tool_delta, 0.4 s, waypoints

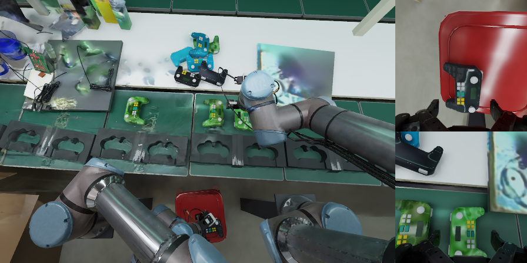R 201 659 340, 15 95 28, 99 -14 -5, 88. L 49 986 -178, 36 93 -11, -13 16 98, 88. Camera 757, 0 94 33, 100 0 0

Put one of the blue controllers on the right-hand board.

R648426510520490505500 L500500500500500500499
